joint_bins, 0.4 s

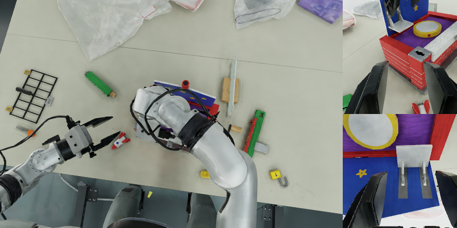R joints -115 -16 87 37 -7 -21 76, 348 41 144, 37 -5 -93, 13 99 0, 50. L joints -14 99 -53 -17 -61 -42 -13, 260 150 125, 64 -74 -22, -77 -62 -15, 36. Camera 141 -16 837, 24 4 -97, 17 -98 0

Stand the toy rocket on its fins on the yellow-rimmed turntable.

131 81 116 96 155 140 130 155 140 144 115 102 129 156 158 109
